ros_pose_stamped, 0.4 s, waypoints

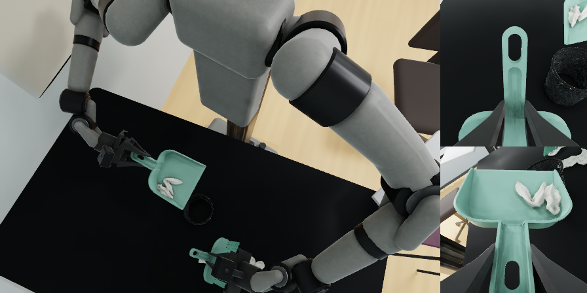R 306 -122 156, -23 90 -38, 89 3 -46, 30. L 422 198 151, 18 -84 -52, -98 -21 -1, 18. Base. Camera 362 185 868, -28 -19 -94, -55 84 0
right_pose: {position: {x: 0.3065, y: -0.1219, z: 0.1561}, orientation: {x: -0.663, y: -0.502, z: -0.217, w: 0.511}}
right_gripper: {position: 0.0301}
left_pose: {position: {x: 0.4224, y: 0.1978, z: 0.1505}, orientation: {x: 0.674, y: -0.551, z: 0.385, w: 0.305}}
left_gripper: {position: 0.0180}
base: {forward: 0.0000, left: 0.0000, turn_left: 0.000}

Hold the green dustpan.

right_pose: {position: {x: 0.2994, y: -0.1115, z: 0.1591}, orientation: {x: -0.663, y: -0.510, z: -0.207, w: 0.508}}
right_gripper: {position: 0.0000}
left_pose: {position: {x: 0.4232, y: 0.2002, z: 0.1507}, orientation: {x: 0.675, y: -0.551, z: 0.385, w: 0.304}}
left_gripper: {position: 0.0000}
